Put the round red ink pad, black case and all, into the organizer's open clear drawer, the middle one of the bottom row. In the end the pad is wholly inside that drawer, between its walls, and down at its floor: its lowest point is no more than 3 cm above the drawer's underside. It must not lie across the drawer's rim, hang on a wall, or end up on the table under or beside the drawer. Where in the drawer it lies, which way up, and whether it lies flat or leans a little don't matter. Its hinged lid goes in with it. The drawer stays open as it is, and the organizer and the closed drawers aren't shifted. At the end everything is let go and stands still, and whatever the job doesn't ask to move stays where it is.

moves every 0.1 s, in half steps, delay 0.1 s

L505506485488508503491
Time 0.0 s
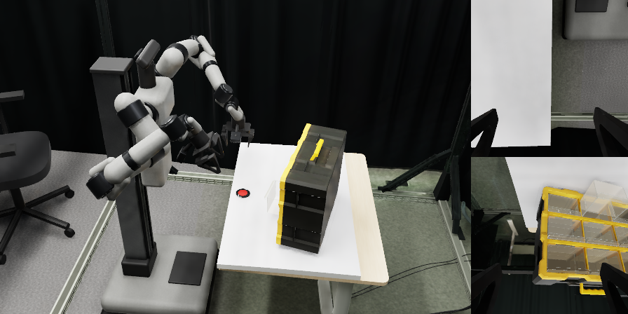C534 R488732574558581493510501599089e397728543 L501783682498600500400498509089e455695741

L513506469476514504491
L520512456473514507495
L525518447473514509500
L526518433471516509500e531524485
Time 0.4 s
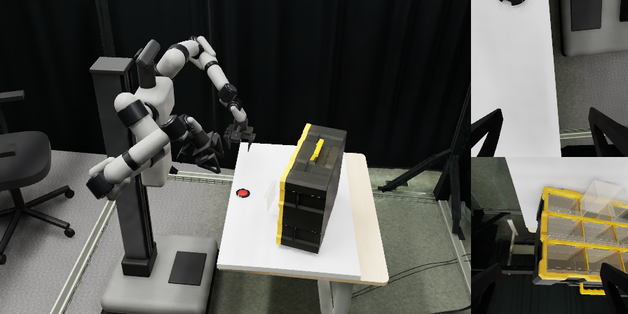C534 R488732574558581493510501599090e397728543 L503785675493599486402496520080e456697741

L521516426469518509500e534528483
L525512429470518505500
L525514427470518505500
L512512455482510506500
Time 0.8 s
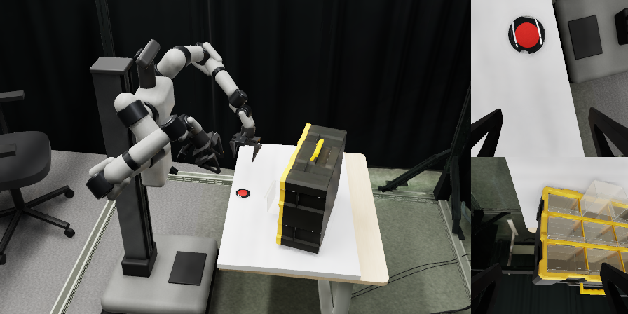C534 R488732574558581493510501599090e397728543 L508789662485594468406497533080e462703739

L504516461485508508500
L508518459480510506500
L510520459480510506500
L499512474488506505500
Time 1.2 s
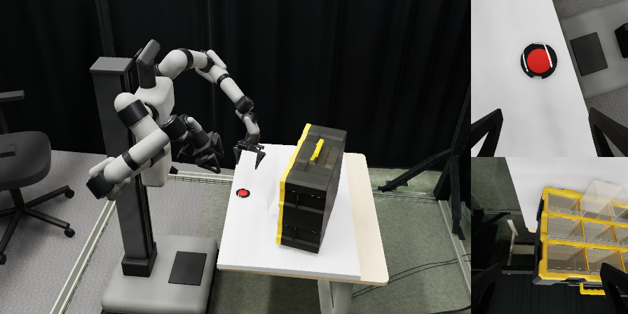C534 R488732574558581493510501599090e397728543 L510792654479588458408498540080e465710736

L500508478490504503500
L504510480490506503500
L504512480490506503500
L498512482492504503500
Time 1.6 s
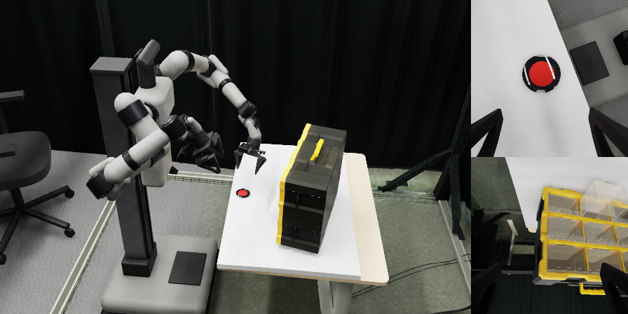C534 R488732574558581493510501599090e397728543 L510795650475585453410498544080e467715735

L501506486492504501500
L505504489494504501500
L505506491494502501500
L503504488494502501500
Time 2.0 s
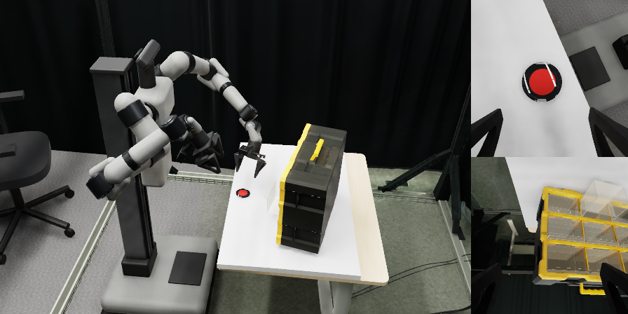C534 R488732574558581493510501599090e397728543 L510797648473582450411499546080e467718734

L503506488494502501500
L505502491
L506500495
L504496498
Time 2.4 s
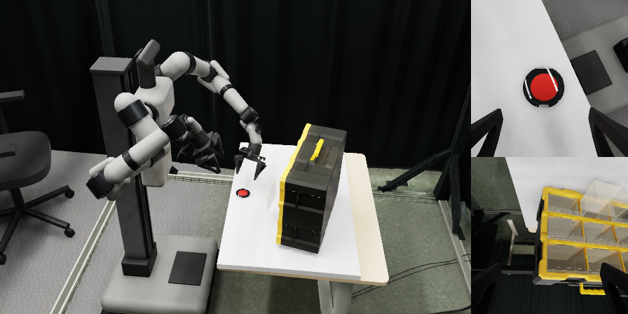C534 R488732574558581493510501599090e397728543 L510799647472581449412499547080e468720733

L504496498
L504496498
L504496496
L502496498
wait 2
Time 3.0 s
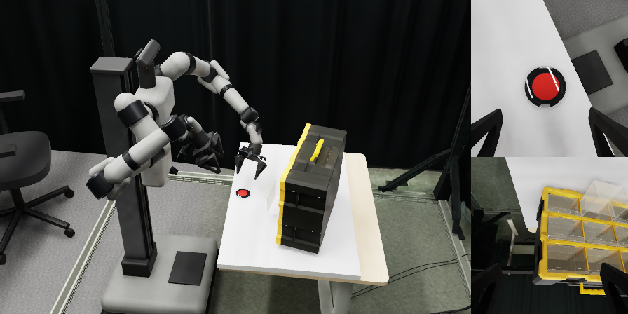C534 R488732574558581493510501599090e397728543 L510798647472581448412500547080e468721732

L497516490
L490534479
L485544473
L489542475
L493530487
